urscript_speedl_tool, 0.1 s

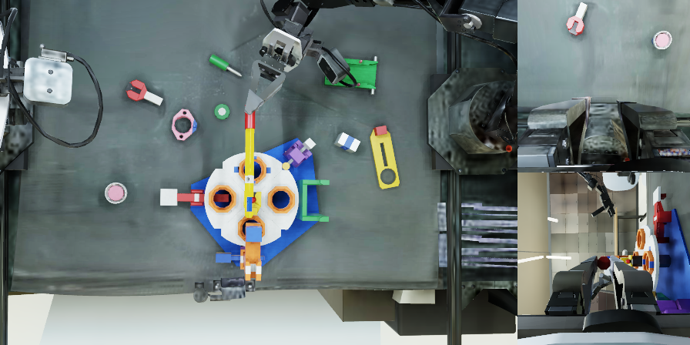R 26 698 123, -41 -3 -91, 1 100 -4, 16. L -287 611 115, 8 100 0, 0 0 -100, 25. Camera 852, 6 100 3, 100 -6 0

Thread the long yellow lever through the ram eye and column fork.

speedl(in_tool([-0.011, -0.003, 0.011, 0.00, 0.00, 0.00]), a=5) # right
rq_move(255) # right
speedl(in_tool([0.000, 0.000, 0.000, 0.00, 0.00, 0.00]), a=5) # left
rq_move(150) # left
